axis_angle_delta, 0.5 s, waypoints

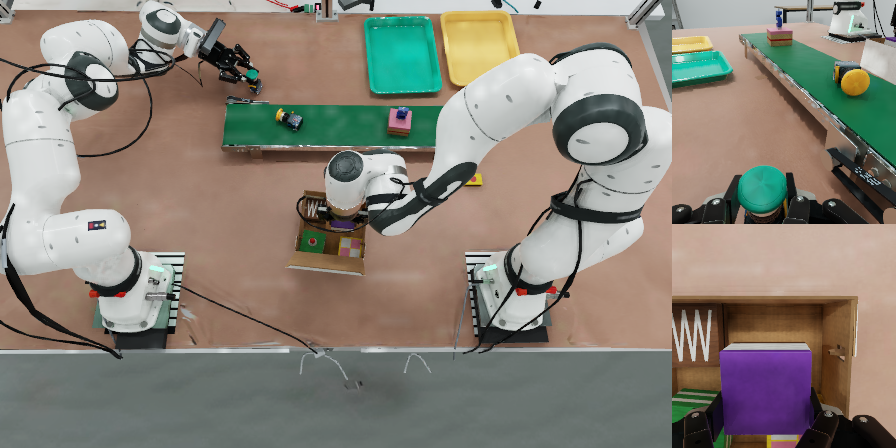R 140 -50 82, 2 -2 -100, -11 -99 1, 67. L 657 241 69, -31 -85 -43, -94 35 0, 40. Camera -224 -12 1124, 33 -2 -95, -1 -100 1

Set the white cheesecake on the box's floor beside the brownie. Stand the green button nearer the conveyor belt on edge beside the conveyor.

right position: -0.3 1.3 -0.4; rotation: 0.55 0.84 0.01 1.8; gripper: 5.2
left position: -0.3 0.0 0.3; rotation: -0.16 0.58 -0.80 0.4; gripper: 2.5
